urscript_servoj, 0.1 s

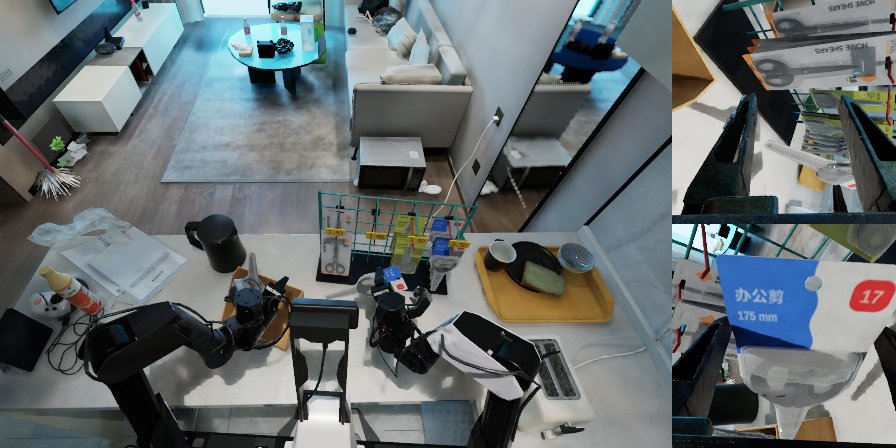R joints 47 99 -34 -59 -48 67, 377 -136 270, 92 0 -38, -34 -47 -81, 84. L joints -43 92 -25 -59 27 -71, 358 133 265, 87 -27 -41, 29 -39 88, 47. Camera -43 -19 1051, 62 2 -79, 6 -100 1
servoj([0.8196, 1.7235, -0.5853, -1.0221, -0.8324, 1.1684]) # right
rq_move(44) # right
servoj([-0.7541, 1.6027, -0.4423, -1.0240, 0.4754, -1.2435]) # left
rq_move(137) # left

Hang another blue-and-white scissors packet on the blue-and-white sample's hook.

servoj([0.7589, 1.6943, -0.5290, -1.0953, -0.7892, 0.9971]) # right
rq_move(147) # right
servoj([-0.6741, 1.5799, -0.4306, -0.9976, 0.3967, -1.0769]) # left
rq_move(135) # left
